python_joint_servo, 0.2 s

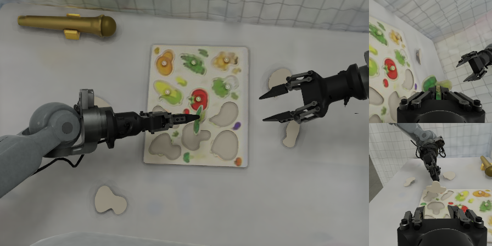R joints 21 43 -100 58 77 33 -74, 456 -163 151, -21 85 -48, 98 20 -8, 49. L joints 41 -48 23 -85 -90 27 24, 432 -20 113, 30 -92 -26, -29 -35 89, 10. Camera 105 -37 1086, 31 4 -95, 12 -99 0
right.servo_j([0.364, 0.747, -1.749, 1.020, 1.344, 0.575, -1.297])
right.gripper.move(0.049)
left.servo_j([0.717, -0.846, 0.402, -1.476, -1.563, 0.479, 0.411])
left.gripper.move(0.010)

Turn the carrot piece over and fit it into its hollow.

right.servo_j([0.397, 0.780, -1.770, 0.967, 1.242, 0.641, -1.319])
right.gripper.move(0.047)
left.servo_j([0.677, -0.821, 0.437, -1.572, -1.607, 0.522, 0.193])
left.gripper.move(0.000)
